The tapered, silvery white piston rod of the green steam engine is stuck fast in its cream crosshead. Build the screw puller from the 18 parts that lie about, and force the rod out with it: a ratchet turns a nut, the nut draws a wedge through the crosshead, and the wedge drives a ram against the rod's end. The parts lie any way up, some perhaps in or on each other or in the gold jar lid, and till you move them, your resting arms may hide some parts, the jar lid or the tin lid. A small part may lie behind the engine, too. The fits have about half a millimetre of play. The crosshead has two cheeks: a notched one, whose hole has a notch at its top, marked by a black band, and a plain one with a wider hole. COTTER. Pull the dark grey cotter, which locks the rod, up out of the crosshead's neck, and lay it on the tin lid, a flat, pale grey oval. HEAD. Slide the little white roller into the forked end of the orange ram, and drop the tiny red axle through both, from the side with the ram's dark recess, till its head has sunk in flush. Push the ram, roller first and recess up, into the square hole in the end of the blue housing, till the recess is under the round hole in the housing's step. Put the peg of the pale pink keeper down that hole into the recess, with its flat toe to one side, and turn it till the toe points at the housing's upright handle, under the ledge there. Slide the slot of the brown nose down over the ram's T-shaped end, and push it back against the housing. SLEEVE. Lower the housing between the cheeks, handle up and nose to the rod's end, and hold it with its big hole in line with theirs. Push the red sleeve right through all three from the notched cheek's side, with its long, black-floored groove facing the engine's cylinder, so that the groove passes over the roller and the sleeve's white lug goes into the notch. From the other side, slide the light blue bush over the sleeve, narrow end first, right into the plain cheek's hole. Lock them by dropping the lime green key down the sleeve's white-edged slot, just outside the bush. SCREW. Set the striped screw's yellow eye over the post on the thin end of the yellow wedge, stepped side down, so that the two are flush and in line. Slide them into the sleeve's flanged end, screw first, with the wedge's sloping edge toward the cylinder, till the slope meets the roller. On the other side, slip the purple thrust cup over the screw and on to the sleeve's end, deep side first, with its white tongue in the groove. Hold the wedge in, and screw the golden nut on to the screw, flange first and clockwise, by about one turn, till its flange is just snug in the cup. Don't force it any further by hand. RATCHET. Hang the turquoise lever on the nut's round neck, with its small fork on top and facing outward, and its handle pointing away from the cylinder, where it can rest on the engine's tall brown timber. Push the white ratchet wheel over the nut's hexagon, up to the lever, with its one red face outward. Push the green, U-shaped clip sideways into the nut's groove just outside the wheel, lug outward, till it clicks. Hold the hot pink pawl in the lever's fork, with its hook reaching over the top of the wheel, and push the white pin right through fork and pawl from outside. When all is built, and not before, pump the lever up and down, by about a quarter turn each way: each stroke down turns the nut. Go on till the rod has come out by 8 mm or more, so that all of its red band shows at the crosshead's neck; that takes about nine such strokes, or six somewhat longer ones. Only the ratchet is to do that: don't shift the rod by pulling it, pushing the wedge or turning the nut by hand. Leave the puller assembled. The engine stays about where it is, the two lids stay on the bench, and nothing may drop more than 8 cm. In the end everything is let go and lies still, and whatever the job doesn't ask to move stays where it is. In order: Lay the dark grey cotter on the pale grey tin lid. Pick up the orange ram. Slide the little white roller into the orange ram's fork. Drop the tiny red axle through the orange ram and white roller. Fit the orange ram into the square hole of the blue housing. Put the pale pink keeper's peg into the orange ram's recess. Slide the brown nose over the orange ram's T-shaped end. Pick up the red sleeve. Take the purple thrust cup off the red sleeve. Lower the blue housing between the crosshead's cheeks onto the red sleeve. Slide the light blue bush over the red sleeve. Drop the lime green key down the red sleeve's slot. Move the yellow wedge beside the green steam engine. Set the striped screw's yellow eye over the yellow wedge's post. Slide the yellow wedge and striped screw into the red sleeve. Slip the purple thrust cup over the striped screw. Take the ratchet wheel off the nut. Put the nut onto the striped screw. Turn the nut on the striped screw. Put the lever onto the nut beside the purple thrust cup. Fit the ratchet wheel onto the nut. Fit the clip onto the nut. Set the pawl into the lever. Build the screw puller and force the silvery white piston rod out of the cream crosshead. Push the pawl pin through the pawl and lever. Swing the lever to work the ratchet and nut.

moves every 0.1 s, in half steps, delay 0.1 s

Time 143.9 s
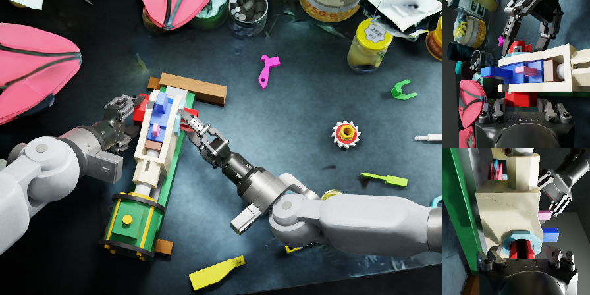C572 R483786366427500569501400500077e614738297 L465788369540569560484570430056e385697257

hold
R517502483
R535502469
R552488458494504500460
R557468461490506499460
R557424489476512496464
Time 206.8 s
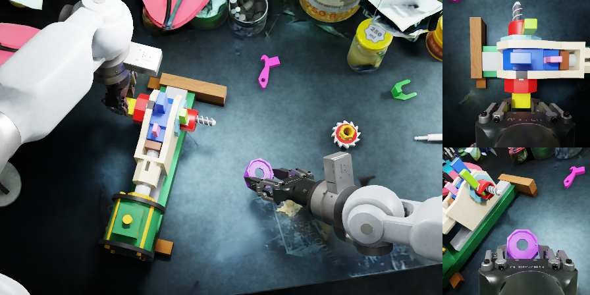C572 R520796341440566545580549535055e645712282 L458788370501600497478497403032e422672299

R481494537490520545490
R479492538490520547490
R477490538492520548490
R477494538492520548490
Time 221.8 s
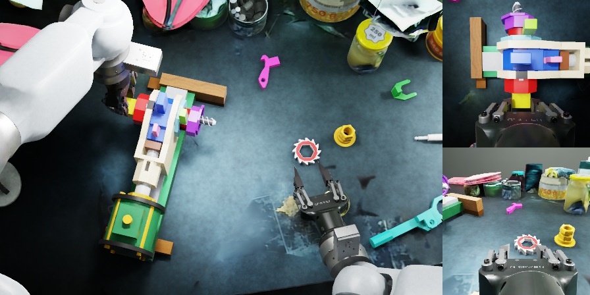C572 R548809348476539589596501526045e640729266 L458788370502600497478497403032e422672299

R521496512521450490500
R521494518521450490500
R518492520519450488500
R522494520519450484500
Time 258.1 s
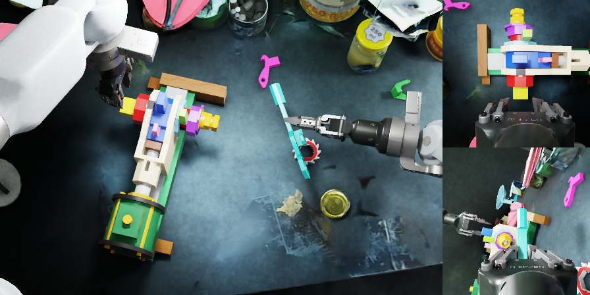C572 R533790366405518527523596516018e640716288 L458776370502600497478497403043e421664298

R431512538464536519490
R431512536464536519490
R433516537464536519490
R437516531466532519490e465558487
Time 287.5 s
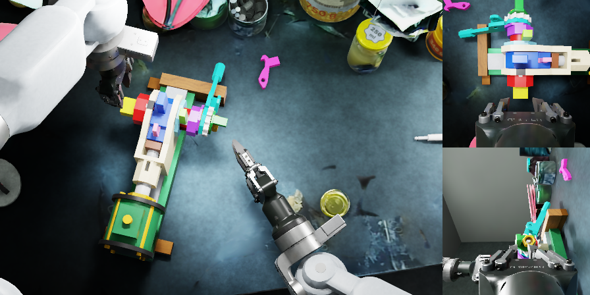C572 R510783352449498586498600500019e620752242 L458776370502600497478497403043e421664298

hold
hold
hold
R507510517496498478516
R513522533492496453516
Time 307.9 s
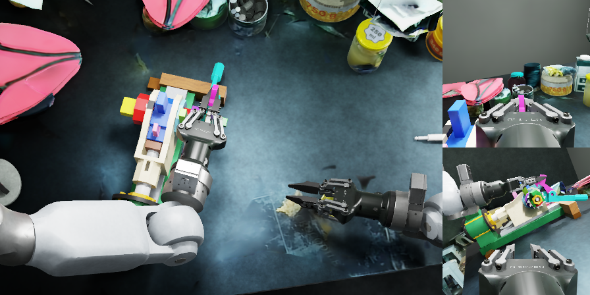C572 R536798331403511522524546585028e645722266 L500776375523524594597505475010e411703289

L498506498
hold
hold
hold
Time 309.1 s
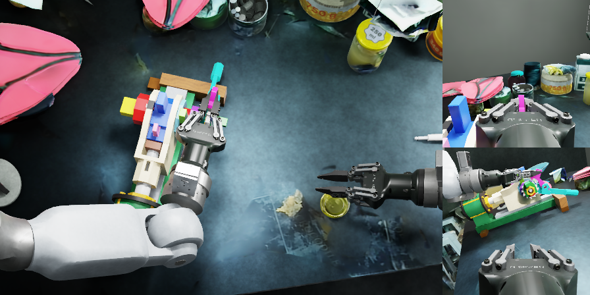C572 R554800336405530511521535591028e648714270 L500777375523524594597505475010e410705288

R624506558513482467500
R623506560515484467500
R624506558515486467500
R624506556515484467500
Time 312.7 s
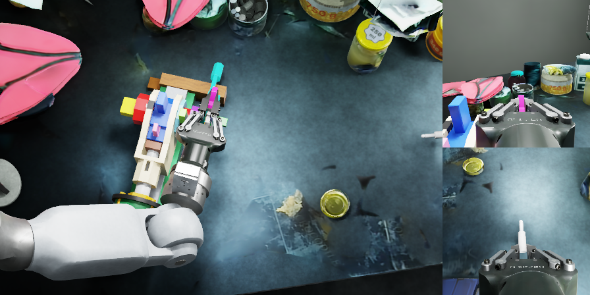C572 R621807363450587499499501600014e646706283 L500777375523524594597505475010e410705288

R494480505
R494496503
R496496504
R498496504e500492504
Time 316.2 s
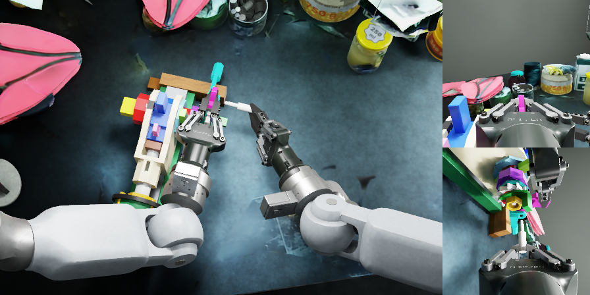C572 R519791373459531586517410541014e629739276 L500777375523524594597505475010e410705288

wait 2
R494498503502498500490
R488498505
R488500503
R488500501500498500490
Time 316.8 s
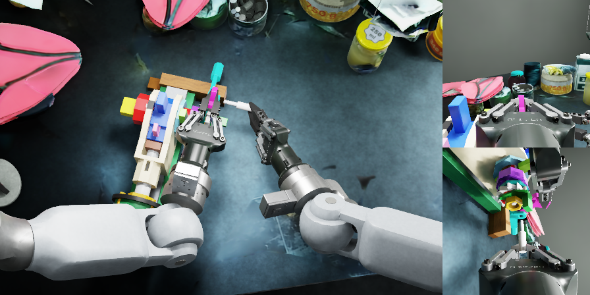C572 R518791373458530586517410540014e629739276 L500777375523524594597505475010e410705288

R488500501
R486498503e489516491
R484498503e487518489
R488500503
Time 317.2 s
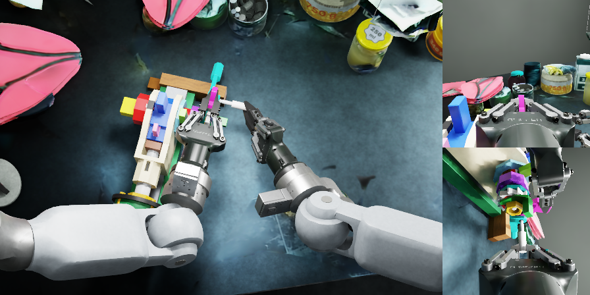C572 R515790374458531585516410540014e627741276 L500777375523524594597505475010e410705288

R488500503
R492500501
hold
hold
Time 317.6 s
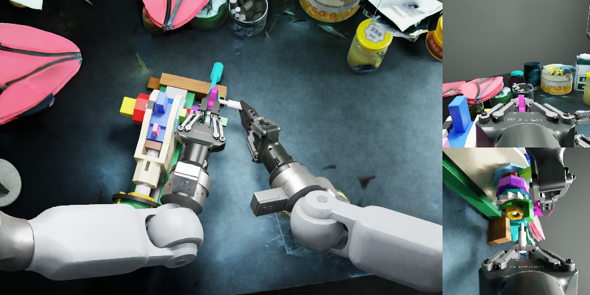C572 R514790374458530585517410540014e626742276 L500777375523524594597505475010e410705288

hold
R494500501502498498490
R490500503504496496490
R486500503
R484498503
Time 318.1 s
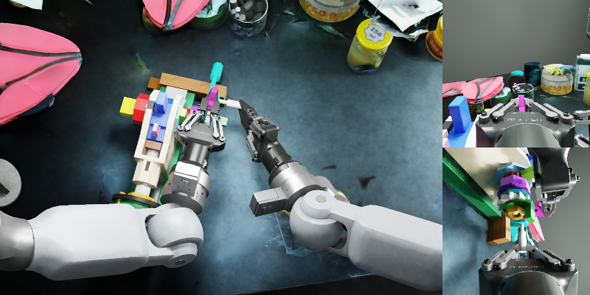C572 R513791375458530586514409539014e625743276 L500777375523524594597505475010e410705288

R480498500e483520489
R476496498e481522484
R472496496
R466494493500496506490
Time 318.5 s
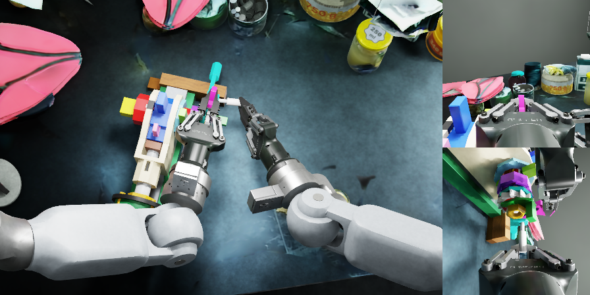C572 R513791377459530586513409538014e623745275 L500777375523524595597505476010e410705288

R469492491500496506490
R469492489500494506490
R469492487498494504490
R469492487498494504490
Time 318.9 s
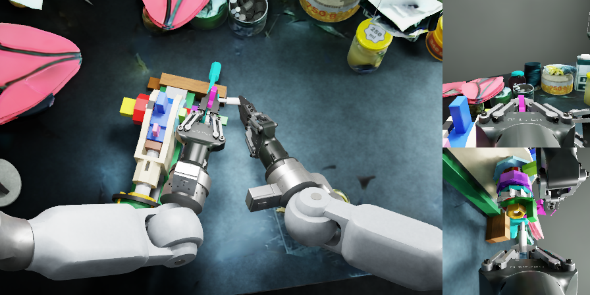C572 R513791377460530587514409538014e623746275 L500777375522524595597505476010e410705288

R469490485500494506490e491510493
R469490485500494506490e491510493
R469492485500494506490
R469492485500494506490
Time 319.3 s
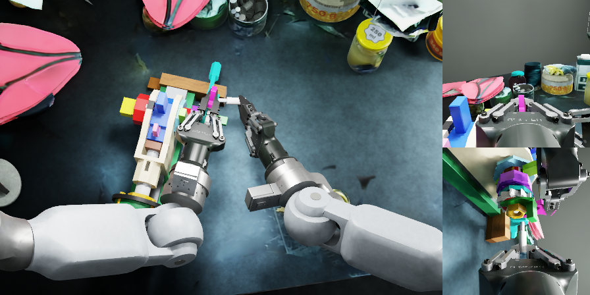C572 R513791377460530587513408538014e622746274 L500777375522524595597505476010e410705288

R469492485500494506490
R469492485500494506490
R469492485498494506490
R469492485498494506490
R469490485500494506490
R469490485500494506490
R469492485500494506490
R477494488500494504490
R483494491
R487496493500496504490
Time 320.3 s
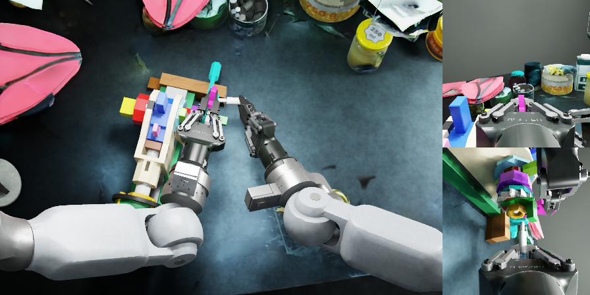C572 R513791377460530587514408538014e622746274 L500777375523524595597505476010e410705288

R490496495500498502490e492514481
R494498498500500502490e490516477
R500500498498502502490
R500500500
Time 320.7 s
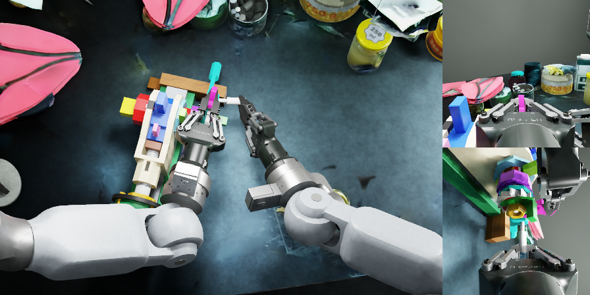C572 R513791377460530587514408538014e621748271 L500777375523524594597505476010e410705288

hold
Re495508488
Re495508488
hold
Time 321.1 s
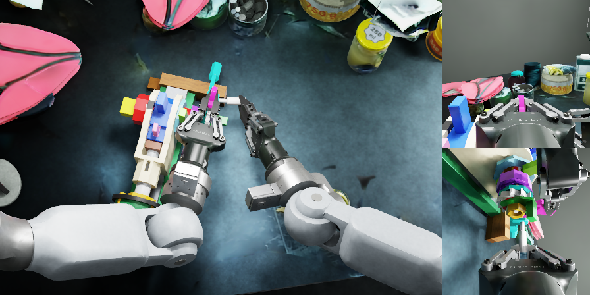C572 R513791377460530587513409538014e621748271 L500777375523524594597505475010e410705288

hold
hold
R500496496506510495490
R503496490513518489490
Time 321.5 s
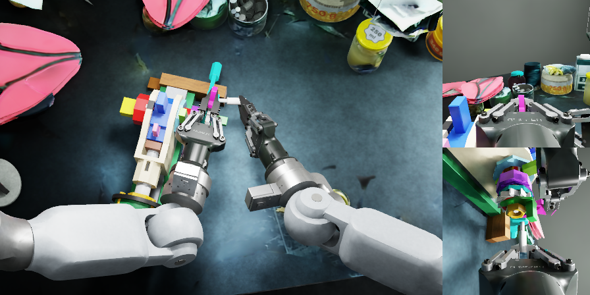C572 R514791377463530588513408536014e617752266 L500777375523524594597505475010e410705288

R501496488517522489490
R503498486515524491490e385578362
R503502490506516497490e423544409
R500504494498506504490
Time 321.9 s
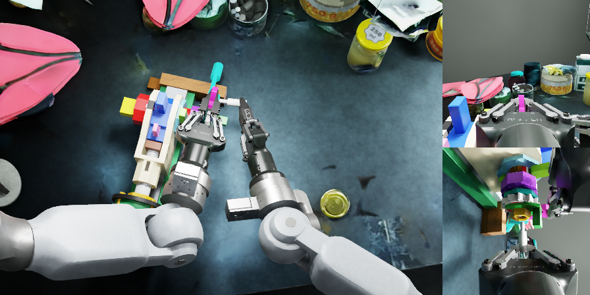C572 R514790375478522595510404525014e605761253 L500777375523524594597505475010e410705288

hold
hold
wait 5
R496500498502504496490
R490498499502506494490
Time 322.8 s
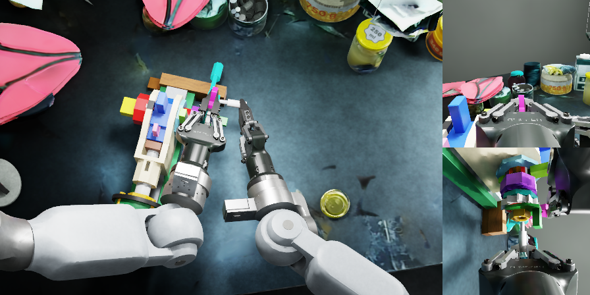C572 R514790375478523595511404525014e602762249 L500777375523524594597505475010e410705288

R486500501
R486500501e462512471
R486500501e461510467
R486502501
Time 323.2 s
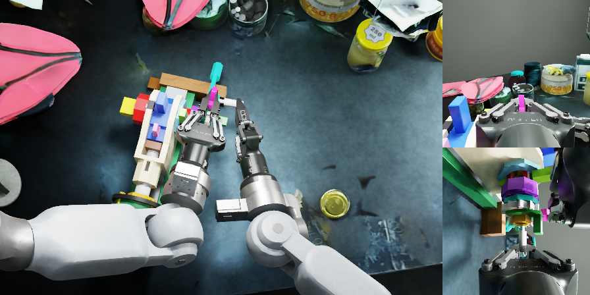C572 R512790375482522596509403524014e595765245 L500777375523524594597505475010e410705288

R484500503
R480500502e466508479
R482500502e468506479
R488502499
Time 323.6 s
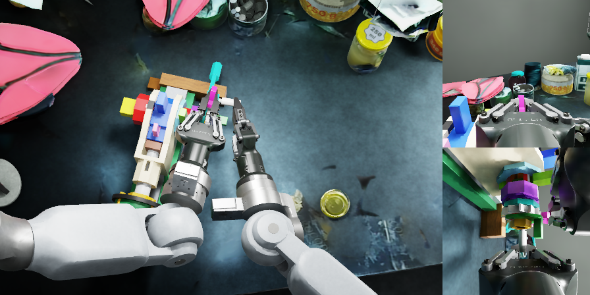C572 R511790376482522596509403524014e590766242 L500777375522524595597505476010e410705288

R488500499
R488500499
R488500499
R488500499
R488500499
R488500499
R488500499
R488500499
R488500499
R488500499
R488500499
R494500498
R500502498
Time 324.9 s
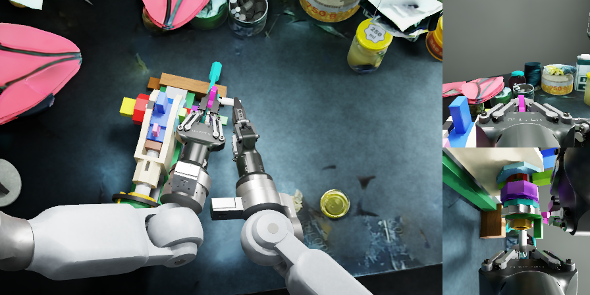C572 R511790376482522596509403524014e588766240 L500777375523524595597505476010e410705288

R506502497e490500479
R510502497500500500490e484500473
R516502497
R518502500500504498490
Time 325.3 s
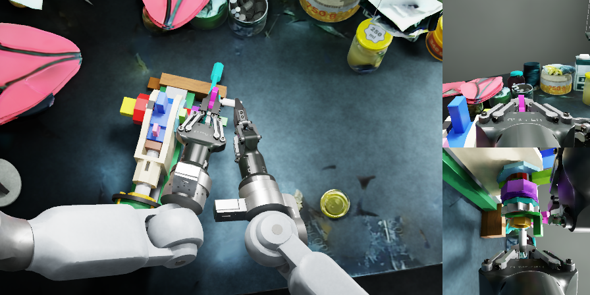C572 R512790375481522596510403524014e588766237 L500777375523524594597505475010e410705288

R516502501
R512502503 L496500502
R512502503e493500491 L496500502
R512502503e493500491 L496500502
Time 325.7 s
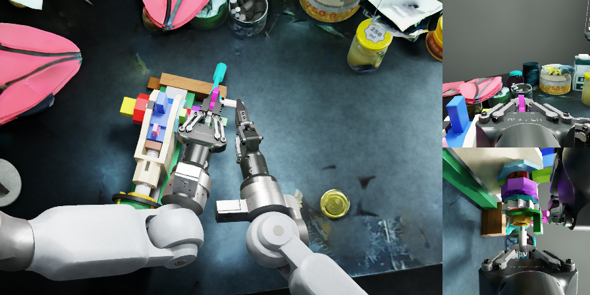C572 R513790375481522596509403524014e587766236 L501777374523524594597505475010e410705288

R512502503 L496500502
R512502503 L496500502
R510502503 L496500502
R510502503 L496500502
R510502503 L496500502
R510502503
R510502503
R510502503
R510502503
R510502503
R510502503
R510502503510490501490
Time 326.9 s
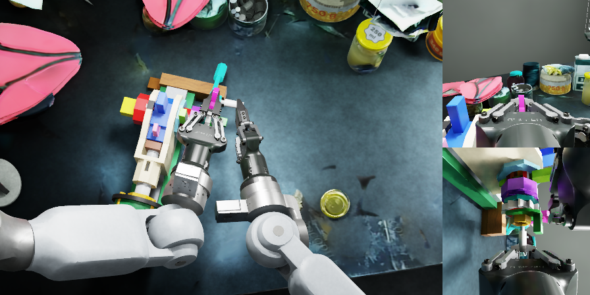C572 R513790375481522596509403524014e587766236 L501777374523524594597505475010e411705288

R510502505518476501490
R512504503512484499490
R512504503
R510504503
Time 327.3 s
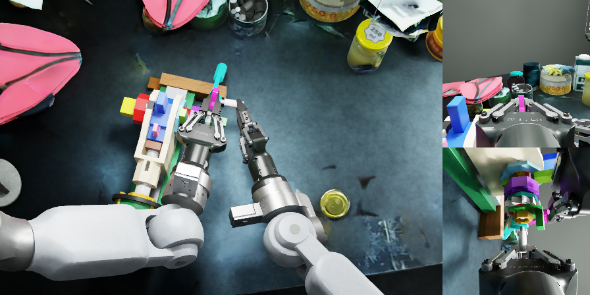C572 R513790375470514594508402517014e593764236 L501777374523524594597505475010e410705288

R510504503
R510504503
R510504503
R510504503
R510504503
R510504503
R510504503
R510504503
R510504505
R510504505
R512508501492504499490
R510512497482506499490 L506500499
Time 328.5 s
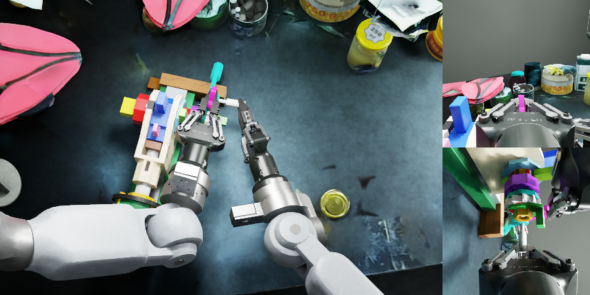C572 R514790375471515595508402518014e593764236 L500777375523524595597505476010e410705288

R510514495480506498490 L506500499
R500510494490502501490 L506500499
R496510496 L506500499
R494510496 L506500499
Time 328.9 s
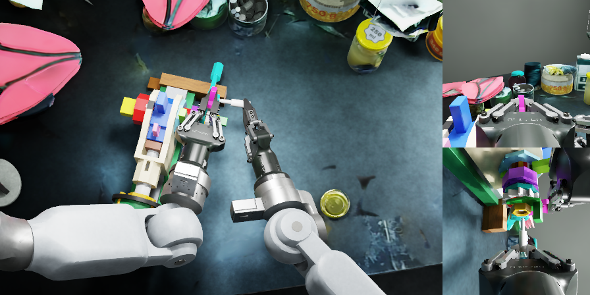C572 R516791376475522594509404525014e593764236 L500777375523524595597505476010e410705288

R492508495 L504500498
R492508495 L504498498
R492508495 L504498498
R492508495 L504500498
R492506495 L504500498
R494506496 L504498498
R494506496
R492506495
R494506496
R494506496
R494506496
R494506496
R494506496
R494506496
R488502495502496494490
R483500493505492490490
R483500493502494494490
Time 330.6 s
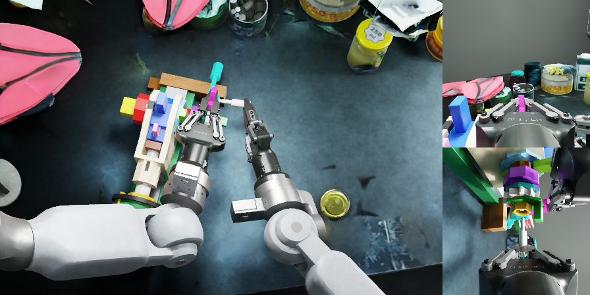C572 R516791376475522594506403524014e593764236 L500777375522524594597505476010e410705288

R485504493
R487504493
R487504493
R487504493
R487504493
R487504493
R487504493
R487504493
R487504493
R487504493
R487504493
R487504493
R487504493
R481504492500496500490
R475504492
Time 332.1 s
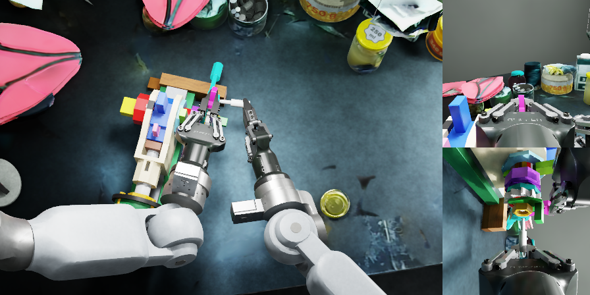C572 R516790376475521594504403523014e593764237 L500777375523524594597505476010e410705288

R470504494500494500490
R468504493498494500490
R474504494
R474506494
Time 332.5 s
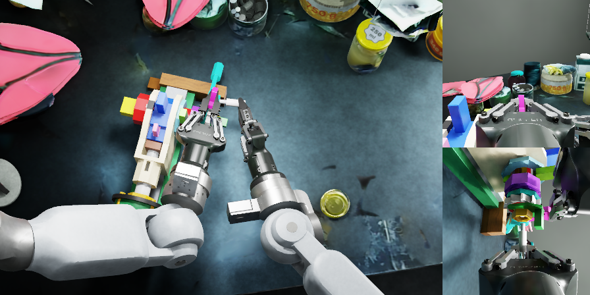C572 R513790376474521594504403523014e592765237 L500777375523524594597505475010e410705288

R474506494
R470506494
R468506493
R464506493498494500490
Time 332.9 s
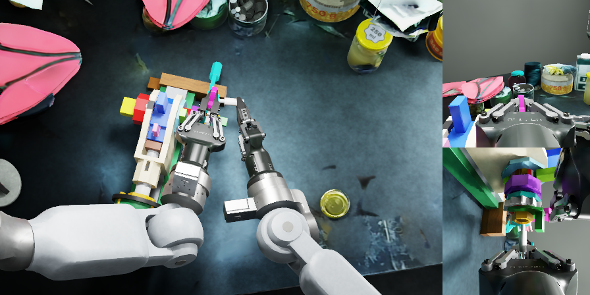C572 R513790376475521595504403522014e591765238 L500777375522524595597505476010e410705288

R465504491498494502490
R467504489498492502490
R467504487498492502490
R467504487498492502490
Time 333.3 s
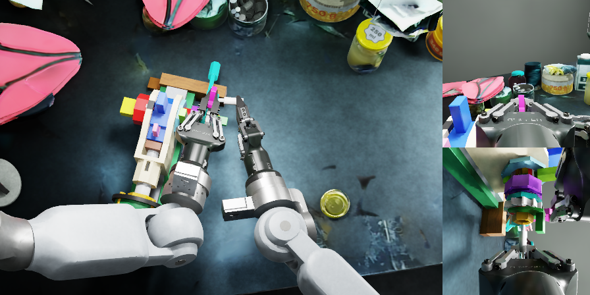C572 R513790377476521595504403522014e590765238 L500777375522524595597505476010e410705288

R467504487498492502490
R467504487498492502490
R467504487498492502490
R467504487498492502490
R467504487498492502490
R467504487498492502490
R467504487498492502490
R467504487498492502490
R467504487498492502490
R473504486504494502490
R479502484508498503490
R483502485510500503490
R485502483512500503490
R483502487508498501490
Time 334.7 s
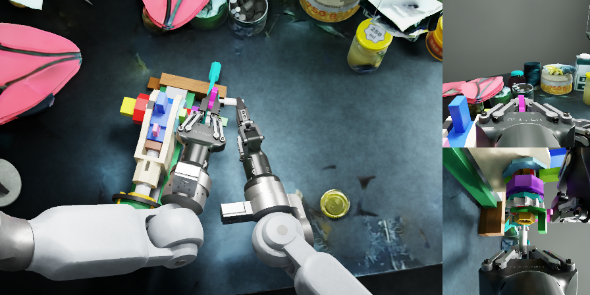C572 R513790376478513597505401514014e589766237 L500777375523524594597505475010e410705288

R483502491504498500490
R482502495 L496502502
R480502494498496500490
R481504492496496502490
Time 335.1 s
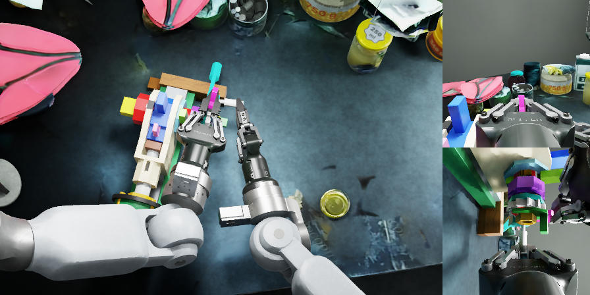C572 R513790376479511597505401512014e588766236 L500777375523524594597505475010e410705288

R481504492494496501490
R479504492496496502490
R479502490
R479500492502494500490
